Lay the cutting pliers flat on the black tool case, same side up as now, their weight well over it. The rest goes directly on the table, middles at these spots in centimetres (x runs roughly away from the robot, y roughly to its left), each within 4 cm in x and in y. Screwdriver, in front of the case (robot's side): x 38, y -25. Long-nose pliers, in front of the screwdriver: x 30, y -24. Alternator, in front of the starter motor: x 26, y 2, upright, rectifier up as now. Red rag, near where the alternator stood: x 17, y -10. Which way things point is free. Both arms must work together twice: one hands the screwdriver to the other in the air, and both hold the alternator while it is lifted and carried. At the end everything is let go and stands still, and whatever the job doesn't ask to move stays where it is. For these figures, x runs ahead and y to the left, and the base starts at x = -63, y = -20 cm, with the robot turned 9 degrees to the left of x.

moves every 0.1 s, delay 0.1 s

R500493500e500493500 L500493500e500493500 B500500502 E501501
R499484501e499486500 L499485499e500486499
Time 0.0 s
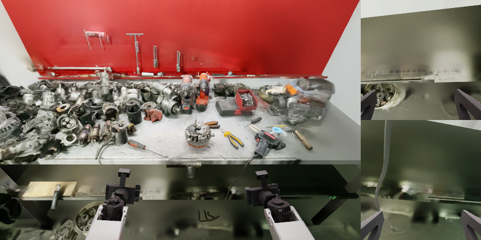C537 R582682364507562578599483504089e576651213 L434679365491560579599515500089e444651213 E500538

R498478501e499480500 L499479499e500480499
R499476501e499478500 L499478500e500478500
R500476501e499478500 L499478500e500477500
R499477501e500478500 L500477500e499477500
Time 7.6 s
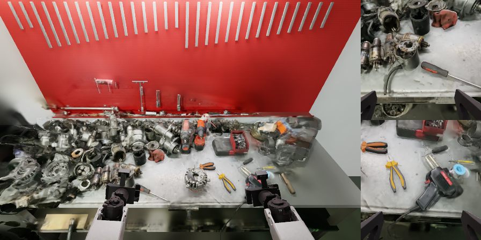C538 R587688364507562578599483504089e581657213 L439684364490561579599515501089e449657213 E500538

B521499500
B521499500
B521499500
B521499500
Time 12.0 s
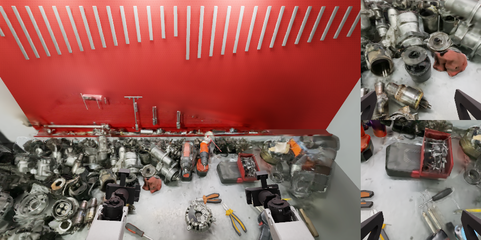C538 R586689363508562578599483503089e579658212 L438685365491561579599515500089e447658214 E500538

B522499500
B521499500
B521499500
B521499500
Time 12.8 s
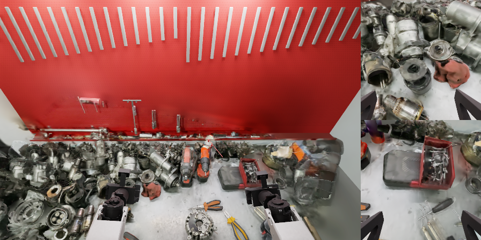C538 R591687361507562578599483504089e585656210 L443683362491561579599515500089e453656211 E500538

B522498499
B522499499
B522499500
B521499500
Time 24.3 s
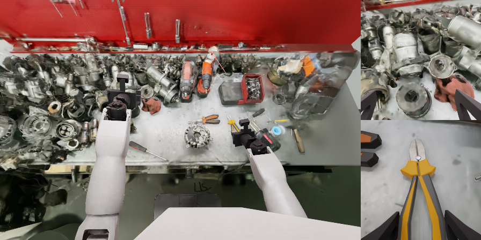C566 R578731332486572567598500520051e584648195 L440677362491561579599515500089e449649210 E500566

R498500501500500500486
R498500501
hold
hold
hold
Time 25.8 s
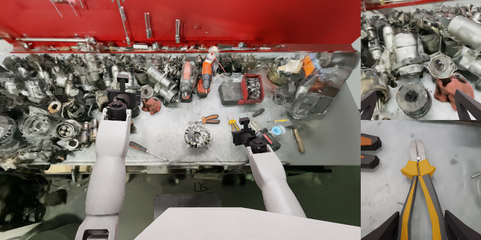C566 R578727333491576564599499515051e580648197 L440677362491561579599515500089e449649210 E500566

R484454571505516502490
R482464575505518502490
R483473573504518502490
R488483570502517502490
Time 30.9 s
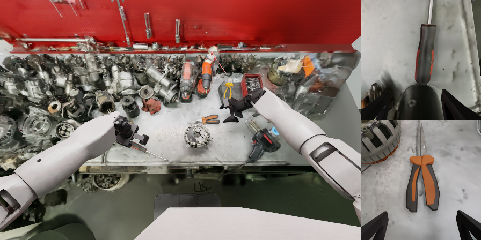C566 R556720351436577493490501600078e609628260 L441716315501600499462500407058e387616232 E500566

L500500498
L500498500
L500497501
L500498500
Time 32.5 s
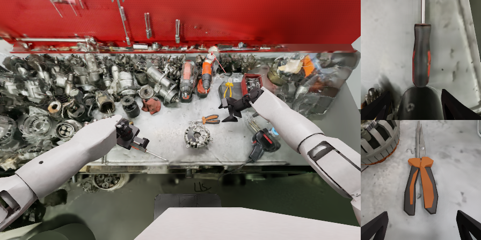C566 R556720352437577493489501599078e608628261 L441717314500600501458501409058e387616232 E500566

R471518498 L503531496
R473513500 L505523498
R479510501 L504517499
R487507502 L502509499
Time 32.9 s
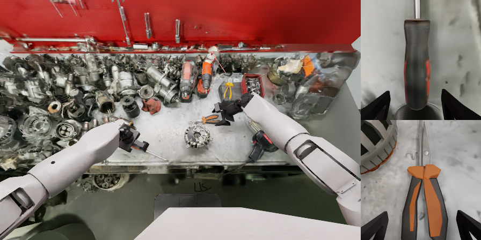C566 R547729350437577492489501599078e599630263 L439730314499600501457500410058e391621233 E500566

R492505502 L500505499
R495502502 L501502499500501500460
R497500502 L500502499500501500460
R496499502500500501461 L501501499500500500470
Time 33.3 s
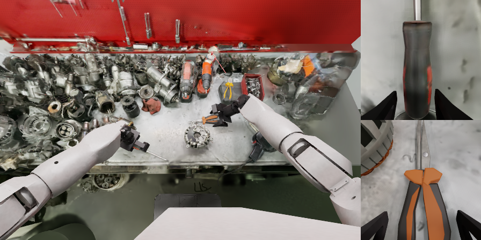C566 R546732350437577492489501599078e595631264 L439732314499600501456500410036e393622233 E500566

R496499502500500501461 L501500499499500500484
R497498502500500500475 L501500499499500500485
R497497502500500500485 L501500499500500500485
R497497501500500501485
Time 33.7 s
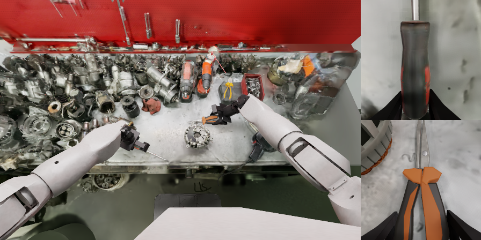C566 R546733350437577492489501599055e594631265 L439732314499600500456500410029e393622233 E500566

R497497501501500501485
R497497502
R497498501
R498498501
R498497501
R499498500
hold
R508490501 L501487499
R515482502 L501474499502501500490
R530471500500504500490 L505453502508503501490
R531479499499505499490 L500462504507502501490
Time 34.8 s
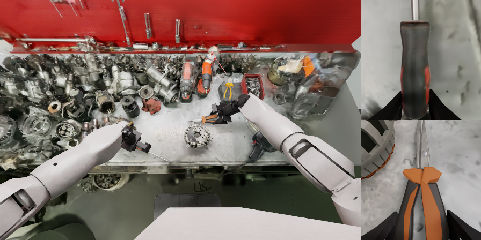C566 R546729350436577493489501599055e598630263 L443728312500600503455503411029e391620232 E500566

R541475496500506499490 L498455506510503502490
R548484482499508499490 L509445509516504502490
R551489470500510501490 L530432510522508500490
R549511468499509499490 L538439512524509500490
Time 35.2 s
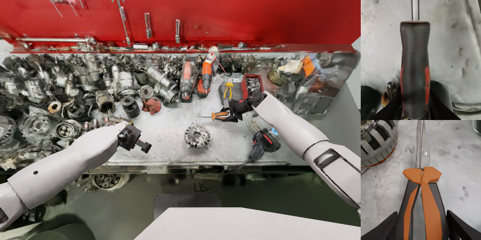C566 R557720350436577498498500600055e612629256 L445713314498598518451515414029e383614228 E500566

R537526467498506499490 L541446513526508500490
R516525479498503500490 L551456512526509498490
R499517490 L558463512527510497490
R495509501 L562471514527509496490
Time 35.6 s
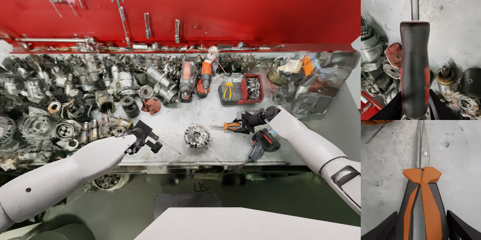C566 R574730337438578503508502600055e621630244 L463691321504582558439548436029e381612225 E500566

R496504506 L564474516527508495490
R499500506501500500528 L566480517526508494490
R500498505501500500528 L566484518525508493490
R501498502500500500521 L564492518523507494490
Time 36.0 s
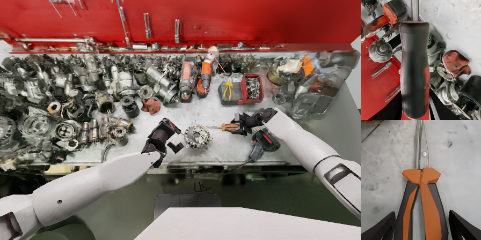C566 R572733338437577504508501600070e618631245 L490682327519552583437571470029e392623225 E500566

R500498501 L565495519521506494490e552535501
R501498500 L559498518517505494490e552532500
R501498500 L554500517515504494490e552528500
R501497500 L541501512510502496490
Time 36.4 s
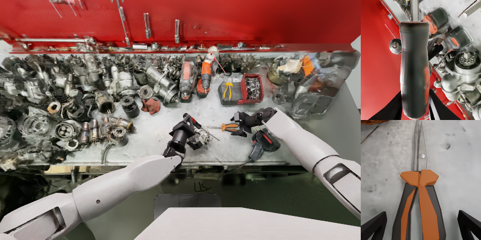C566 R572732338436577504508501600082e617631246 L513683332531527591440580496029e409635226 E500566

R501497501 L527499509505500497490
R501498500 L516495508503500498490
R501498500 L505496509503500499490e512504496
L500495508e508502495
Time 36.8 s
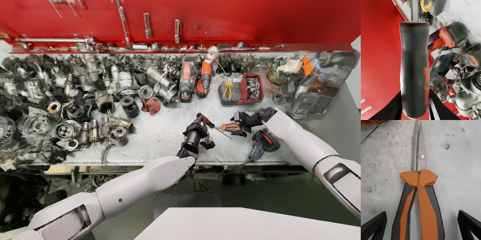C566 R572732339436577504508501600082e617631246 L525685334534519592444583504029e420640226 E500566

L498495505
L500497501
L500494502
L498493504
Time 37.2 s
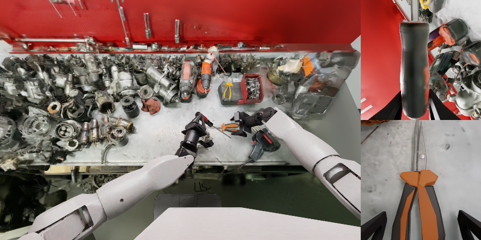C566 R572732339436577504508501600082e617631246 L524686335534518592444582504029e421641225 E500566

L498494503
L498496502
L499498501
L499498501
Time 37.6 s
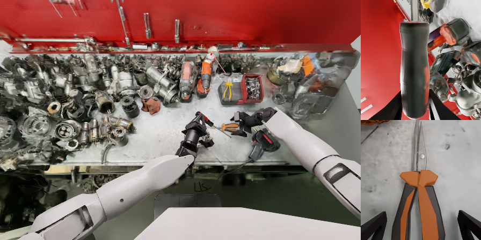C566 R572732339436577504508501600082e618631245 L524685335534518592444583504029e421641225 E500566

L499498501
L500498501
L500498501
L500498501
L500498500
L500498500
L500498500
L500498500
R500488500 L500498500
R500477500
R495460498497502502500 L500498500
R492451494493504502500 L501498500
R483448488490504504491
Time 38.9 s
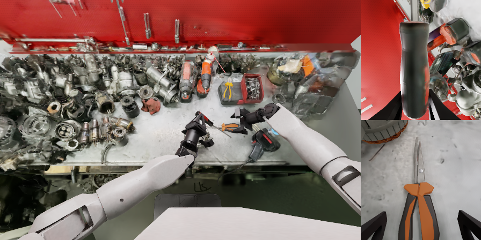C566 R570724339436576503509503600082e621630244 L524685335534518592444583504029e421641225 E500566

R475448485489505505491
R470450484488506506489
R467451481488506506494
R470456483490505505493
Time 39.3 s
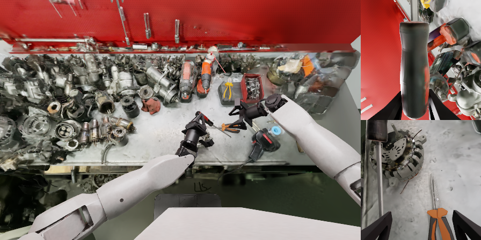C566 R559700335430571497518522596068e629627238 L524685335534518592444583504029e421641225 E500566

R473459483491504505500
R482469488494503504500
R488477492497502502500
R493486494
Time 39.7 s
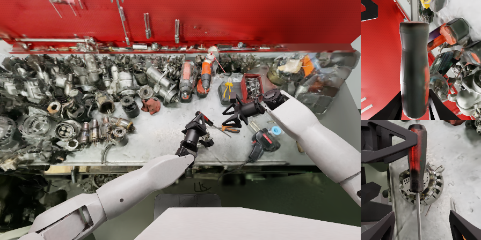C566 R548685330425566493521533592062e630627235 L524685335534518592444583504029e421641225 E500566

R496491495498500501500
R499495497
R500498499
hold
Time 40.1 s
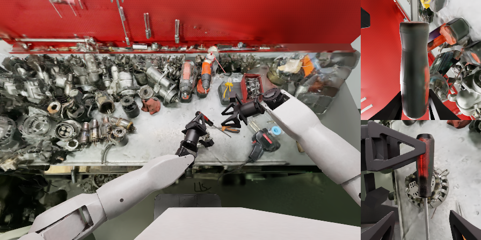C566 R547682328424565492521535591062e631627235 L524685335534518592444583504029e421641225 E500566

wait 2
R501498500
hold
Re498501497
Re498501497
hold
R497500498
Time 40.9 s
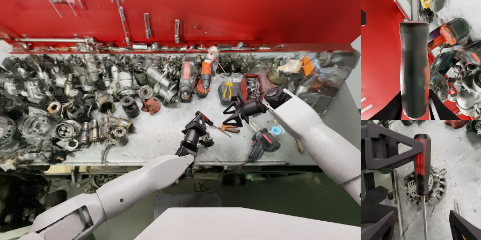C566 R548682329424565493522535591062e631627235 L524685335534518592444583504029e421641225 E500566

R498499499
hold
hold
hold
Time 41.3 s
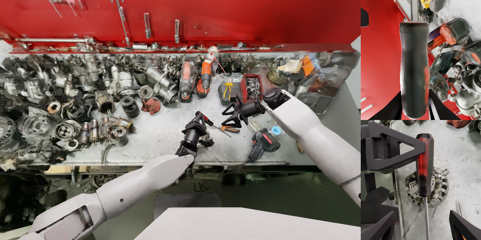C566 R548682329424565492521536591062e630627234 L524685335534518592444583504029e421641225 E500566

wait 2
R490507500
R480516500
R469521500
R466523500
R473517502
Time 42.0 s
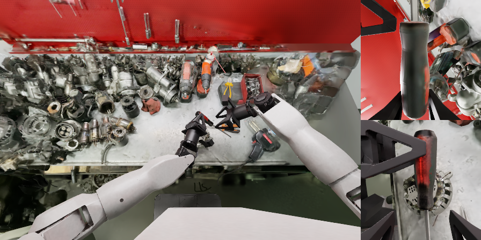C566 R540690327425565491521536591062e625631235 L524685335534518592444583504029e421641225 E500566

R480510503
R490503504502501500460
R498500505501501499460
R501498503501500500460
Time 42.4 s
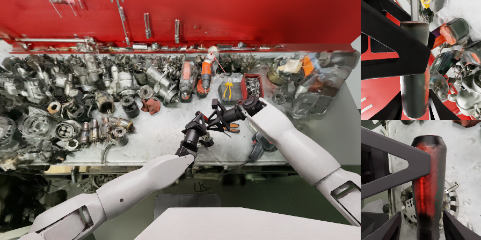C566 R532695327424565493522535591037e618634236 L524685335534518592444583504029e421641225 E500566

R500497500500499501480
R501496500500499501483 L499498501
R501496500500499501483 L499498501
R500497500500500501483 L499498501
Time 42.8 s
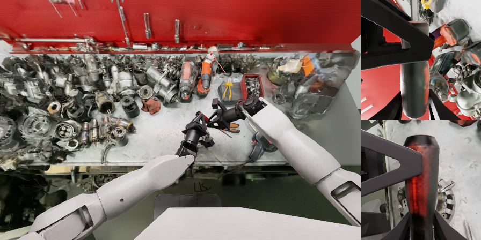C566 R533695328425566493522535591026e618634236 L524685335534518592444583504029e421641225 E500566

R499496500
R499497500
R500498499
R499498499
R499498499
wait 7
L500499499500500500532
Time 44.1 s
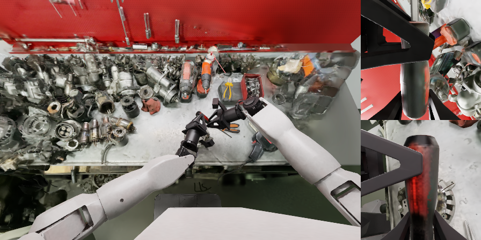C566 R533695328424565493522535591026e618634236 L524684335534518592444583504029e421641225 E500566

L499498498500500500532
R501499502 L496497487497499500525
R502500503 L494497475493499500506
R501500502 L490499469483498499500e483494477
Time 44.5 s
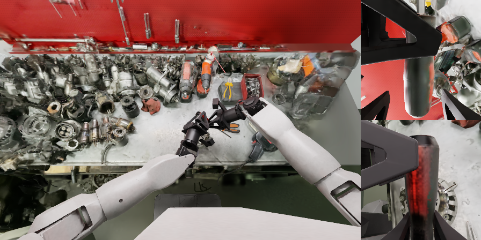C566 R532694328424564492521536591026e619634236 L524682334532519593445583502060e420641224 E500566

L486506466474497498500e483493477
R508493508501497497490 L488507469471497496507
R515488515501495494490 L490507475472498495507
R525490528504491490490 L489509484473497493507
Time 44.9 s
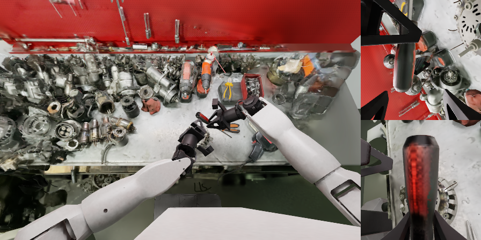C566 R533695327426566490519536591026e619633238 L518684323529550582449580469064e414639218 E500566

R524493530505493492490 L493506492485498496500
R527497533505492490490 L494508491484499496500
R520499522503493492490 L498510488487500497500
R522512524506488488490 L496509494484498494500
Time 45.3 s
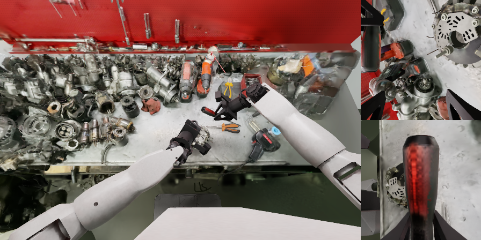C566 R543695337436576485513529595026e621628249 L514687321530567567456573447069e413638218 E500566

R526522530509483485490 L493512496478497491500
R525531532511481482490 L492515497474497488507
R518531532513481484490 L492517498475497487507
R512537528514481486490 L494518498475496486508
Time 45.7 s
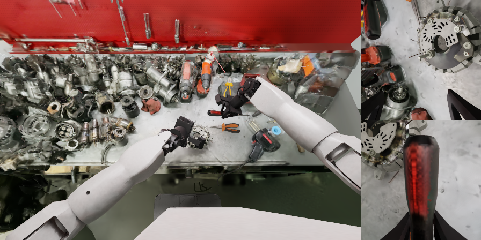C566 R555708345460590482494517598026e617624260 L510692321538580546469558424074e413638219 E500566

R508543522513482487490 L495517499476496485500
R502539516510487491490 L495517499477497484506
R500533511507491494490 L494518500478497483500
R499523509504495497490 L493518501479496481505
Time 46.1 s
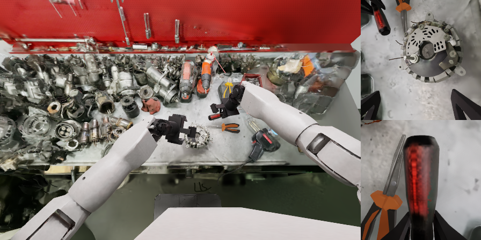C566 R558725352479597491473503596026e608624267 L506698322555581521485534407082e416639221 E500566

R499515510502498499490 L492519502479496480500
R497508511 L491520500481497481505
R497504511 L490521500484497482500
R497501507501500500518 L493516498489498487500
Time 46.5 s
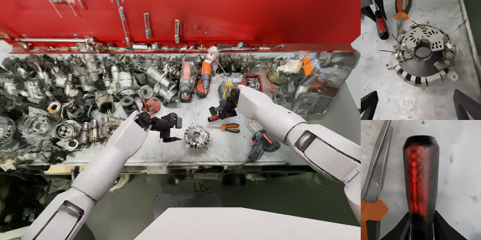C566 R559733354481598492471502596026e601625270 L502704323573569505496511401086e421641224 E500566

R497499504501500500518 L495512496493499492500
R499498502500500500515 L500504496497500496500
R499498502 L503500497
R499498502 L503499497
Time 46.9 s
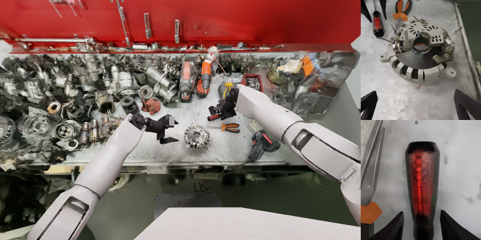C566 R558733355480598493471501596042e599625271 L499709323581558500500500400088e424642225 E500566

R499497502 L502500497
R499497502 L503499497
R499497502 L502499497
R499498501 L501499498
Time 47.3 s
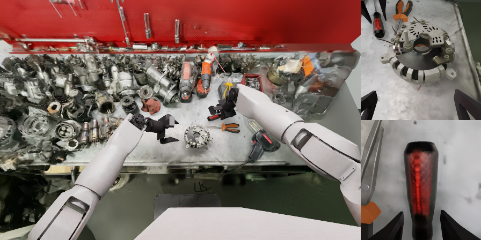C566 R558733356480598493471501596042e599625271 L499709324581558500500500400088e424642225 E500566

L501499498
hold
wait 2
R500486499500500501500
R500472498499501503500
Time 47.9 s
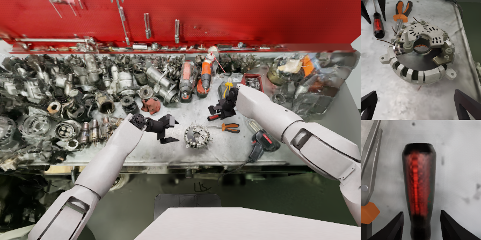C566 R558733356480598493470501596042e600625270 L499709324581558500500500400088e424642225 E500566

R497462482497506513514
R499461467495510521514
R502477451493511523521
R508500457494506513515
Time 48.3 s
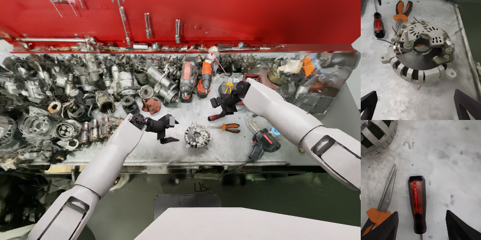C566 R551715352457590493479497598058e612624263 L499709324581558500500500400088e424642225 E500566

R503506457494506513508
R493497473497505512500
R491490472498506516514
R496493477499505512514
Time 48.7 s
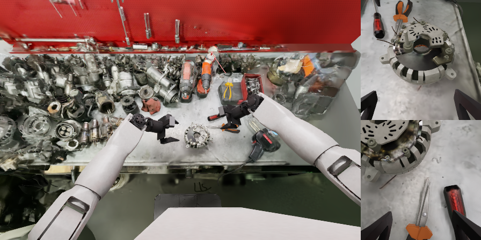C566 R552716339442581492488501599069e620627251 L499709324581558500500500400088e424642225 E500566

R498496467498506515508
R498499469498505512500
R498498466497505511507
R495494465498505511507
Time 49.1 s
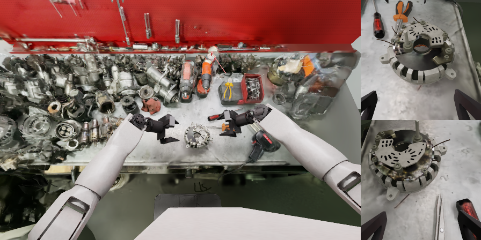C566 R549712331426567497496500600082e624629241 L499709323581558500500500400088e424642225 E500566

R495491474499504509506
R500496478499502505500
R501497489
R501497496
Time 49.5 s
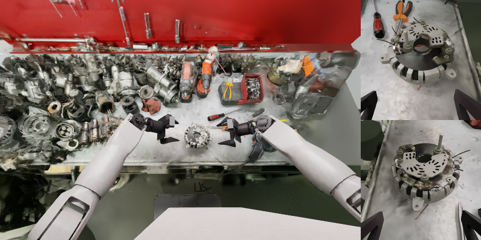C566 R547711320419558500501501600089e628629231 L499709323581558500500500400088e424642225 E500566

R501497500
R501497500
R501498500
R501498500
R501497500
R501497500
hold
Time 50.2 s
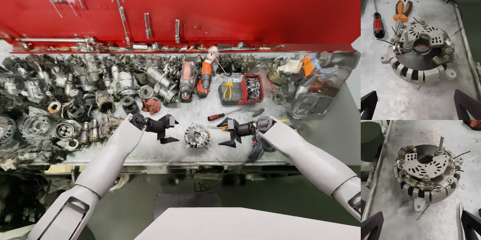C566 R547710320418558500501501600090e629629230 L499709323581558500500500400088e424642225 E500566

hold
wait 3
R493505502 L506505498
R487512505 L512511495
R483517506 L516518494
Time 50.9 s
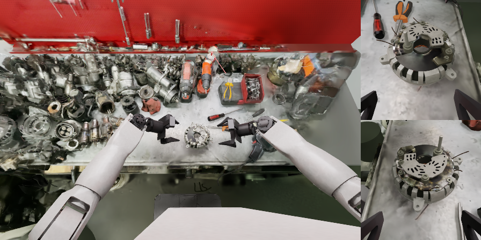C566 R547711320418558501501501600090e628630230 L500710323581558500500501400088e425642225 E500566

R480519505 L516521494
R484521504 L511522498
R490522504 L507523500
R493524502 L505522503
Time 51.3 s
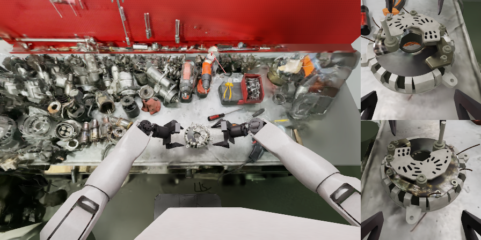C566 R542720321418557500501501600090e620634234 L505720320582558499499500400088e430644226 E500566

R493524502 L505522504
R487521502 L511519504
R481517502 L516516503
R477508502 L520507503
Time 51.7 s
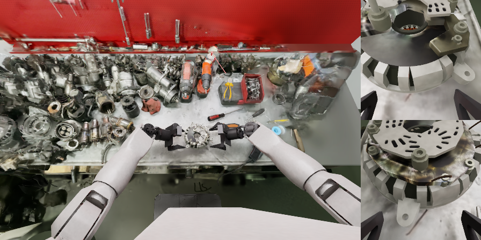C566 R540730321419558501502501600090e613636236 L508730320581558500500500400088e436645229 E500566

R477501502 L521501503
R483499502 L516498504
R486498501 L515497501
R488497501500499500489 L513496500500501499491
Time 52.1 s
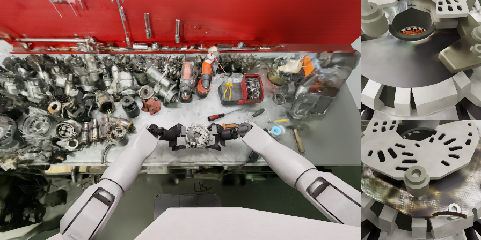C566 R534732322419558500501501600090e609638238 L512732321581559501501500400088e440646231 E500566

R491497501500499500489 L511496499500502499491
R492496501500499501490 L510495498500502499492
R491496500 L511494498
R491497500 L512494498
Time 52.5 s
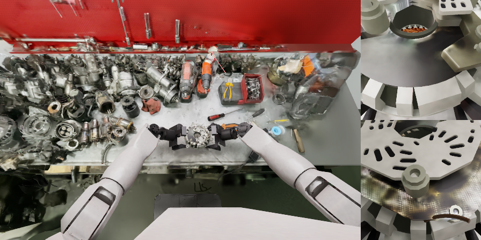C566 R534733322419559500501501600090e609638238 L512733321580560500501500400082e440645231 E500566

R492497500 L512494499
R492497500 L512494499500501498507
R491496500 L511494498
R492496500 L511494498
R492497500 L511494498
R492496500 L510495498
R492496500 L510495499
R492497500 L511495499
R492496500 L510495498
R492496500 L510495498
R492496500 L511494499
R492497500 L511494498
R492497500 L511495498
R492496500 L510495499
R491494500 L511492499
R490493500 L512491498
R490491500 L513489499
R489489500 L513486500
R489487500 L514485500501501497500
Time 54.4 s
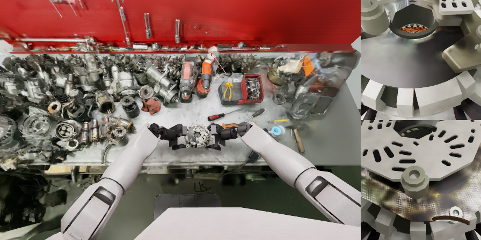C566 R534733322420560499501502600090e609638238 L512733321579561500501499400082e440645231 E500566

R488486500 L514483500501501496500
R488484500501500503490 L514481500501501496500
R487481502501500504490 L514479500501501496500
R485475503501500504490 L514474502501501495500
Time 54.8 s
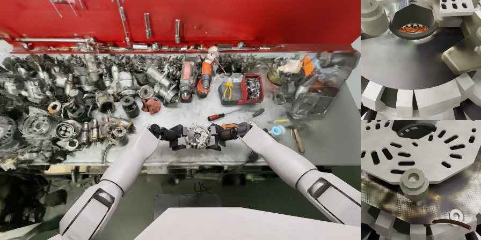C566 R535733321422562499501503600089e610638237 L512732320578563500501498400081e439646230 E500566

R484470505502500505490 L514468505502501495500
R478464511503499506490 L509463510503501494500
R472459516503499507490 L504459516503501494500
R464457522503500507490 L497459521503501494500
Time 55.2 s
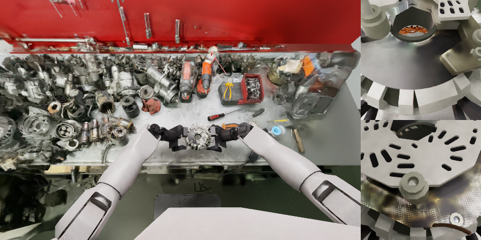C566 R534731319423564498502505600089e612637236 L511729318577564498500496400080e437645228 E500566

R459455526504499507490 L492460525503500494500
R453460529504499508490 L487466528503500494500
R450465530504499508490 L484472529504500494500
R447469530503499508490 L482477529503500494500
